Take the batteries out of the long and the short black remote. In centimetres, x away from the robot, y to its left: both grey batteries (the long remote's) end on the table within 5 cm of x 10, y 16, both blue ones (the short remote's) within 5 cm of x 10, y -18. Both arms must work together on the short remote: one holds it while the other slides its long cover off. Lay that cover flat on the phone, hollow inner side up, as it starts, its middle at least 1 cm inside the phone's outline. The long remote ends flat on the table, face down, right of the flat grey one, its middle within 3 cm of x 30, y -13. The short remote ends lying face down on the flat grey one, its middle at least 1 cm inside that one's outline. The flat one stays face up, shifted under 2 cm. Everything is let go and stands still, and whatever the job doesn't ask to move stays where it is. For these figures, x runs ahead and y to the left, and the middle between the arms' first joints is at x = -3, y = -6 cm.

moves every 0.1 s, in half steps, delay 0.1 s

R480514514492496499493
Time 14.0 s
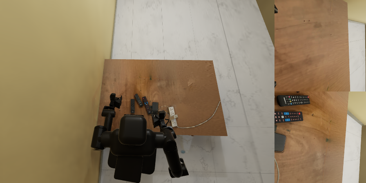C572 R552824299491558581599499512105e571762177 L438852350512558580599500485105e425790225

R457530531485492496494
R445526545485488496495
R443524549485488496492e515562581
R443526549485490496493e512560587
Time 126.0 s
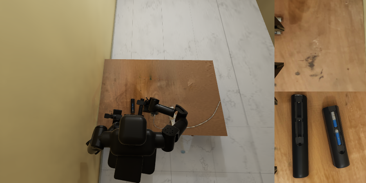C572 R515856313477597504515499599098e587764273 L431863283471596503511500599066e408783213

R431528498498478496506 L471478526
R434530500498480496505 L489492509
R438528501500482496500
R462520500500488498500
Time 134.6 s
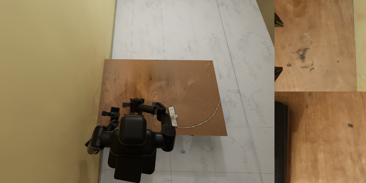C572 R482870313480598499497500600103e552772280 L427860286471596503510500599069e407783213

R495470511502530502493
R496486504500536502486
R494492501498538504490
R494492501498540504486
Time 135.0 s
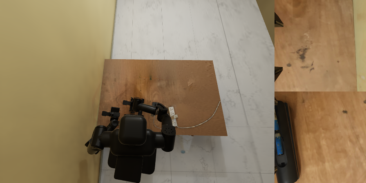C572 R483866316481598506521498598090e553774277 L427860286471596503510500599069e407783213

R492492501498540504490
R492494501498540504486
R492494501498540504490
R492494499498540504486
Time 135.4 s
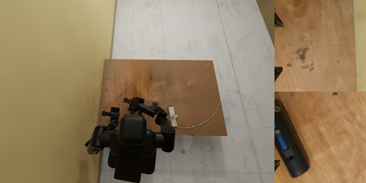C572 R483865318483598512547497588075e549779270 L427860286471596503510500599069e407783213

R492492501499540506490
R494494501499542506486e476518463
R496494500498542504491e478512470
R498494502498540504486
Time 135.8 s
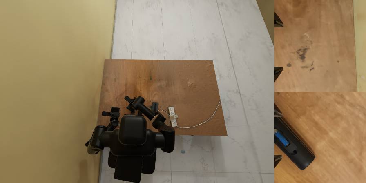C572 R483863320485597518571497571060e545783263 L427860286471596503510500599069e407783213

R498496504498540504490
R501496506500540502486
R503496508500540502490
R501496506498540502486
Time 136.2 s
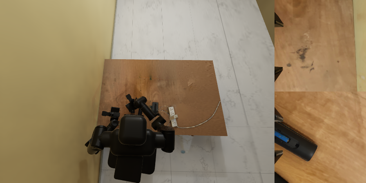C572 R484862322490597523588498548045e544784261 L427860286471596503510500599069e407783213

R502498504498540502490
R503498506500540502486
R500498504500540502491
R500496502500540502487
